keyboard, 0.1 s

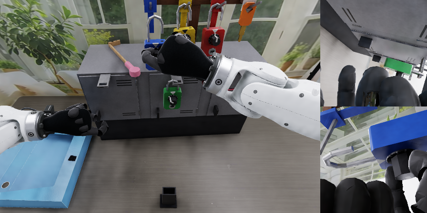R -10 228 426, -45 41 80, 72 70 5, 20, tips -31 -139 197, -20 -157 192, -16 -120 109, -5 -119 103, 9 -115 89. L -204 462 398, 24 74 63, 95 -31 0, 31, tips -36 152 179, -21 182 176, -9 140 101, 4 137 77, 16 137 66. Camera 697, 0 69 73, 100 0 0

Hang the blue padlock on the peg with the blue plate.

R> x20 L> a7 f5 w5 i3 q1 j3 x2
